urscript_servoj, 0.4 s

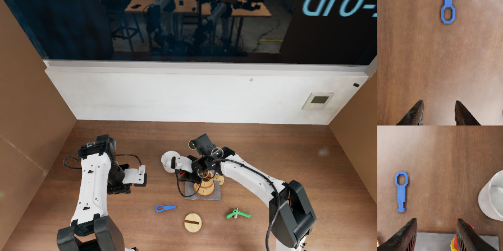R joints 38 110 87 -39 -31 -47, 317 106 162, 1 66 -75, 100 3 4, 33. L joints 18 88 80 -86 9 101, 243 302 193, -1 -18 -98, -99 -12 3, 26. Camera -45 70 889, 66 1 -75, 3 -100 1
servoj([0.6569, 1.9164, 1.5245, -0.6727, -0.5458, -0.8240]) # right
rq_move(164) # right
servoj([0.3229, 1.5315, 1.4024, -1.4987, 0.1641, 1.7622]) # left
rq_move(183) # left

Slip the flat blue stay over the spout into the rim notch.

servoj([0.7745, 1.8935, 1.3525, -0.5433, -0.4230, -0.7943]) # right
rq_move(162) # right
servoj([0.3320, 1.5147, 1.4265, -1.5088, 0.1973, 1.7809]) # left
rq_move(182) # left
